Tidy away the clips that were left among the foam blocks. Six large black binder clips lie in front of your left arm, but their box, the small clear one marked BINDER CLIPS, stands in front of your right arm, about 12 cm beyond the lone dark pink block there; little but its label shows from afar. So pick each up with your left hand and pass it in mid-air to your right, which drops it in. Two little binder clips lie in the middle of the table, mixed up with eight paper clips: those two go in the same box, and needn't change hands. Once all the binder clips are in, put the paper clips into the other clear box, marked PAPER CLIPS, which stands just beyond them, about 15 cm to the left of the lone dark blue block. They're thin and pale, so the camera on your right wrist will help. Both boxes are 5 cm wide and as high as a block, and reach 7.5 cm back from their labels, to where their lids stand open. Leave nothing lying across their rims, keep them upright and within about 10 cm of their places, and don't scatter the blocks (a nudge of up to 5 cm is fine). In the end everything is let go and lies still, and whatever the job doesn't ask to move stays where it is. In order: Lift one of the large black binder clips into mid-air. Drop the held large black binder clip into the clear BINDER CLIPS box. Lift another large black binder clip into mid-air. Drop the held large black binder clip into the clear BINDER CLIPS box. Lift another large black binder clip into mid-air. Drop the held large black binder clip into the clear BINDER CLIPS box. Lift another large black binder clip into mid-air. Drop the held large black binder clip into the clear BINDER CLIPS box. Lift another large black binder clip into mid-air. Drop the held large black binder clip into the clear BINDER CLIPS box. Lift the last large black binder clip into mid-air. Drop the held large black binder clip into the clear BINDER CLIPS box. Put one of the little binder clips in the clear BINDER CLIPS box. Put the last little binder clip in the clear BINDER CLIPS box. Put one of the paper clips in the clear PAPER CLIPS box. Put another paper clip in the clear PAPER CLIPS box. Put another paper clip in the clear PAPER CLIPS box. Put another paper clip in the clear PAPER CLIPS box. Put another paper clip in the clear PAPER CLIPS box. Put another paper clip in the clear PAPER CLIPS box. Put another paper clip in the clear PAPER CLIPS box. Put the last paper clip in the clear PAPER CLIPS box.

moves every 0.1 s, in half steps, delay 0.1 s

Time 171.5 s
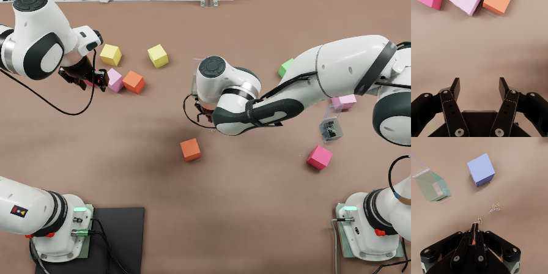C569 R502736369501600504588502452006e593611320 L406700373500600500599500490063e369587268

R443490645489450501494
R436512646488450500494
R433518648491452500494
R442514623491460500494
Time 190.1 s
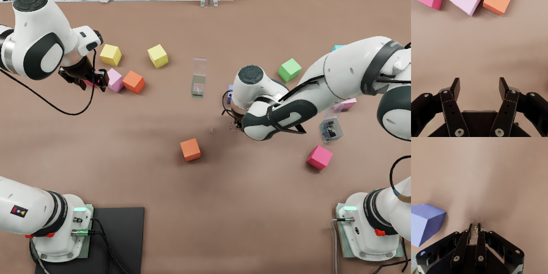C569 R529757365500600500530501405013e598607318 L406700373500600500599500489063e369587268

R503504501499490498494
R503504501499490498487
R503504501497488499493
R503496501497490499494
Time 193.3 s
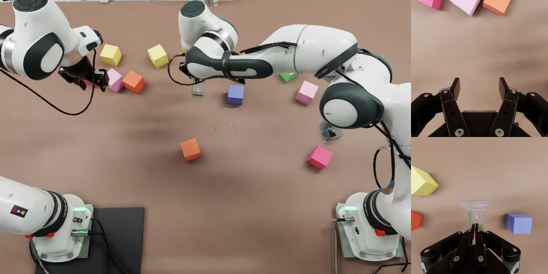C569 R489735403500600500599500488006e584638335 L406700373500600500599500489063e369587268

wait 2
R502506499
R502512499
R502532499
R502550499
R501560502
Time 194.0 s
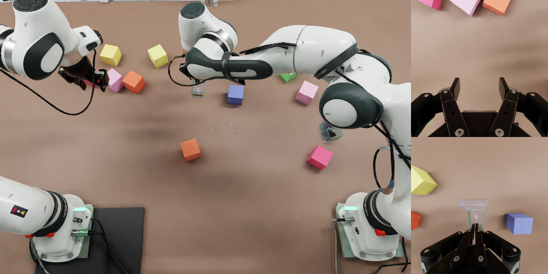C569 R489738402500600499599500488006e584639336 L406700373500600500599500489063e369587268

R500562504
R501544506
R501524506502504499494
R500506509
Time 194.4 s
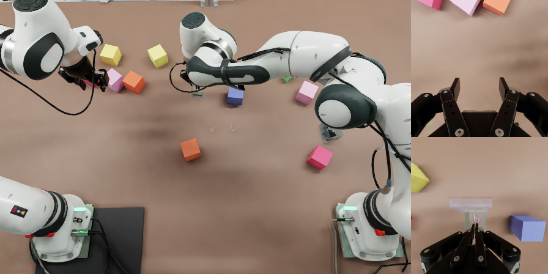C569 R489746401500600498599500489006e584642337 L406700373500600500599500489063e369587268

R500498512
R500490512
R500486512
R500464509503502501514
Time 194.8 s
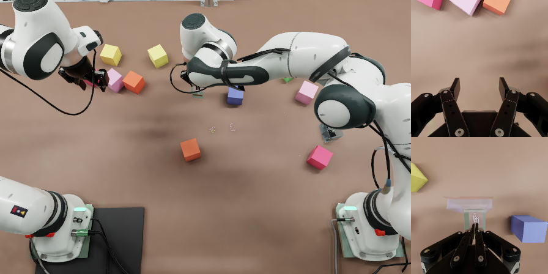C569 R489746402500600499599500488006e584643337 L406700373500600500599500489063e369587268

R501442506502500499507
R509436495502502499507
R516438484
R545456448499508498505
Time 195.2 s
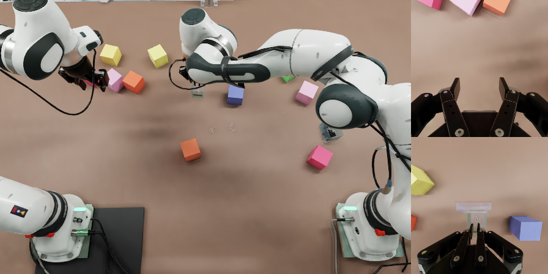C569 R488740404499600501599501488013e585639336 L406700373500600500599500489063e369587268

R575474411498512496507
R604498377496518497507
R628512355496522497500
R644538342496526497500
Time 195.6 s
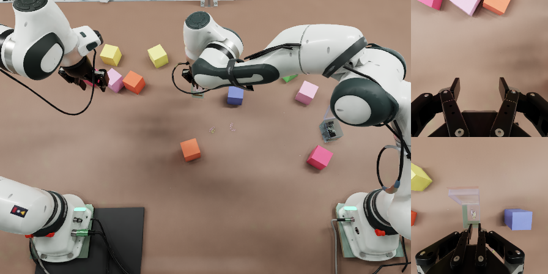C569 R495740393499600501599501484020e590628333 L406700373500600500599500489063e369587268

R653558337496528497500
R648554346497528499500
R638544361497526499500
R607516400500522500500
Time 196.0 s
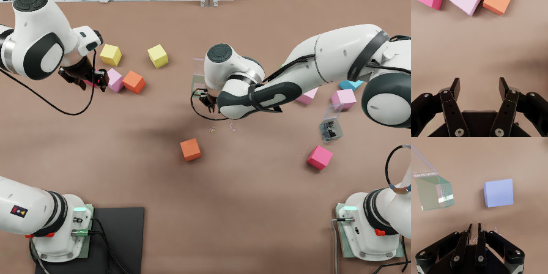C569 R512751371500600499597500474020e596615327 L406700373500600500599500489063e369587268

R580494438502518499500
R553480471503514501500
R534476491503512501500
R523480501501510502500
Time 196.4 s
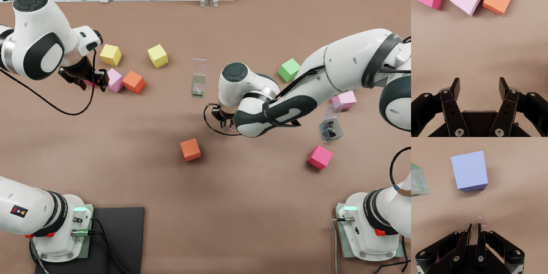C569 R520752363501600500596499471020e599609323 L406700373500600500599500489063e369587268

R519484501501510502500
R516486500501510502500
R515486499501508502500
R515486499501508502500
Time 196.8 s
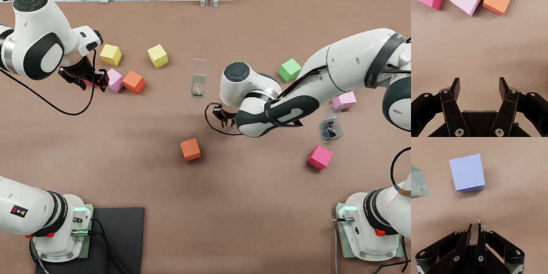C569 R521751363501600500595499469020e600608322 L406700373500600500599500489063e369587268

R512488498
R508492498
R502496499
hold
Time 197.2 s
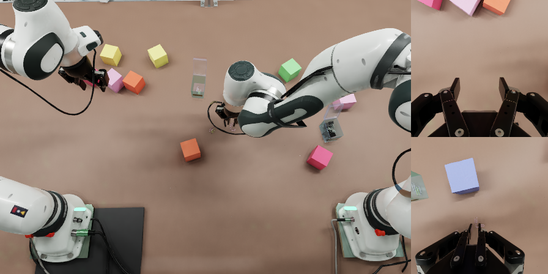C569 R523749363500600500594500467020e601606321 L406700373500600500599500489063e369587268

R496504500
R496504500
R496504500
R496504500
R496504500
R496504500
R496504500
R496504500
R496504502
R496504502
R498512505
R499518510
R501534515
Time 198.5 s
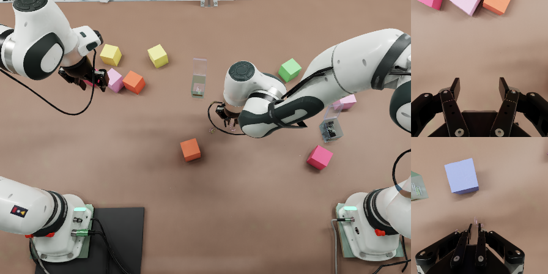C569 R523750363500600500594500467020e601607321 L406700373500600500599500489063e369587268

R503544521
R500540521
R496532518
R493522515
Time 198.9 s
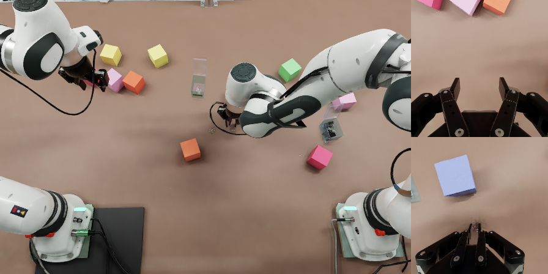C569 R524755364500600499594500465020e600609323 L406700373500600500599500489063e369587268

R492516514502498499500
R493510513
R493508513502502499500
R494506510
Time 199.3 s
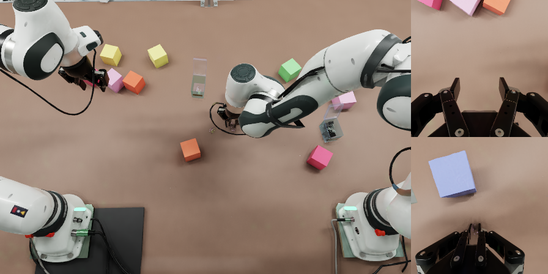C569 R524757365500600499593500464020e599610324 L406700373500600500599500489063e369587268

R494506510502504499500
R493506508
R493506508
R493506508
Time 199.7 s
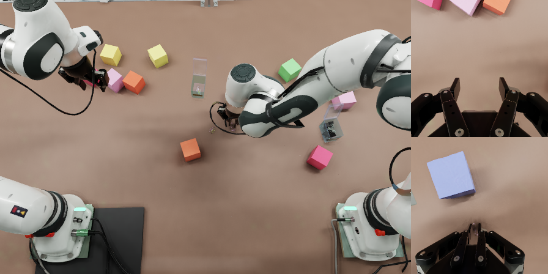C569 R524757365500600499593500462020e599610324 L406700373500600500599500489063e369587268

R493506508
R495506507502496499492
R497506506502494499492
R500506504501492497486
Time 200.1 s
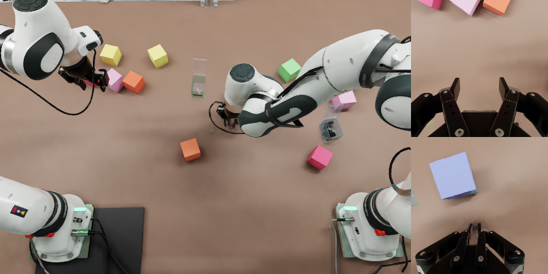C569 R523757366499600499593500462012e599610324 L406700373500600500599500489063e369587268

R503500501501492497493
R504500500501490497489
R504500500501490497494
R504492500499490498495
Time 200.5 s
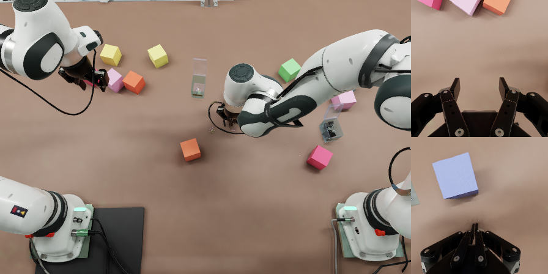C569 R522756366499600500593501464001e599611324 L406700373500600500599500489063e369587268

R500500500500500500500
R500500500
hold
hold
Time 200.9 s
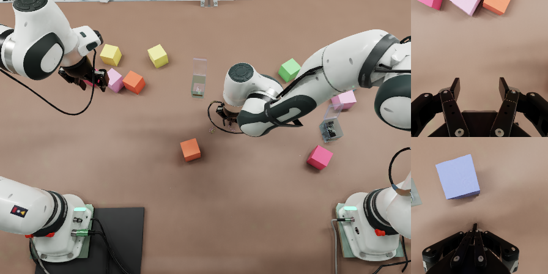C569 R522756366499600500593501464000e599610324 L406700373500600500599500489063e369587268

hold
R502484499
R502470499
R501452490500498500500
R505438479499496498500
R509446470498494496520
R514462467498494496520
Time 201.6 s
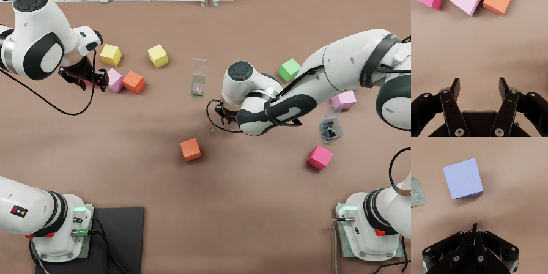C569 R520753366499600501594502465001e599610323 L406700373500600500599500490063e369587268

R518474470498496496519
R521482475496496497507
R522484479
R522482481
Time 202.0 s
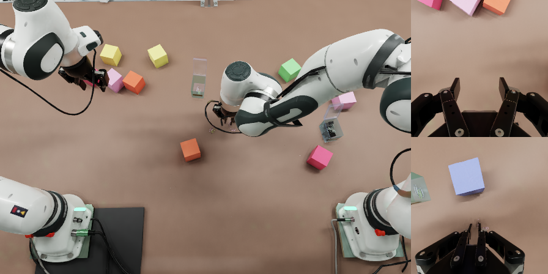C569 R520752365499600501594501466020e599609322 L406700373500600500599500490063e369587268

R522482481
R522482481
R518480483
R516482487
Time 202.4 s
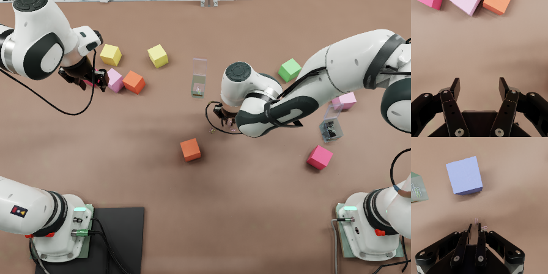C569 R521752364500600501594500466020e600608322 L406700373500600500599500490063e369587268

R511486494
R506494499
R500500500
R497504499
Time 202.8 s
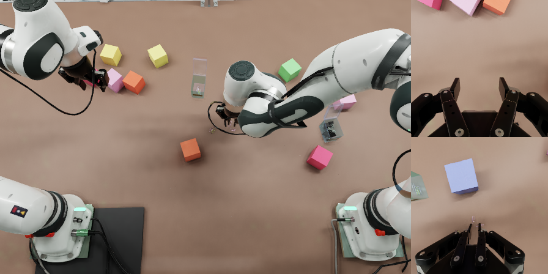C569 R523749363500600500594500467020e602606320 L406700373500600500599500490063e369587268

R496506500
R494504501
R494504501
R494504501
R495504503
R495504503
R495504503
R495504503
R492512507500502500500
R491518512
R488534520500508500500
R483548532501510502500
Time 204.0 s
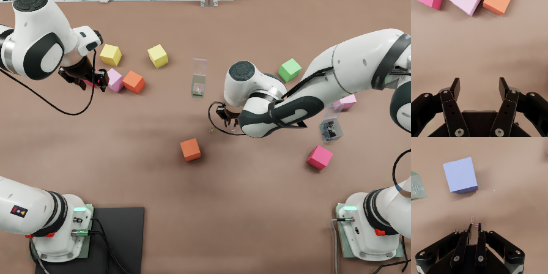C569 R523750362501600499594499467020e601607321 L406700373500600500599500490063e369587268

R485546531503510501500
R485538527503510501500
R487530518504510498500
R488520516504508500500
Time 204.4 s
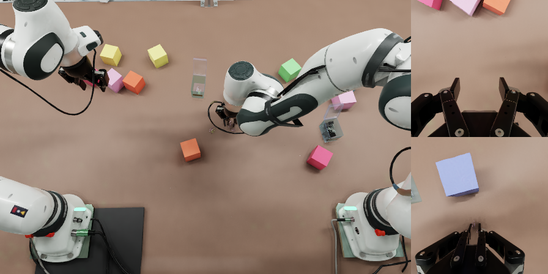C569 R522755365500600498593500464020e600610324 L406700373500600500599500490063e369587268

R489514513506510499500
R493512513506510499500
R493510513505510497500
R493508513505510497500
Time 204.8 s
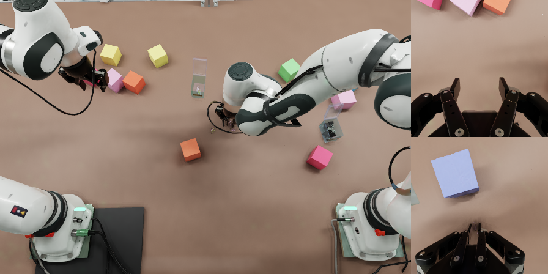C569 R522757365499600498592500462020e599611325 L406700373500600500599500490063e369587268

R493508513506508499500
R494508510506508499500
R494508510505506497500
R496506509505504497500
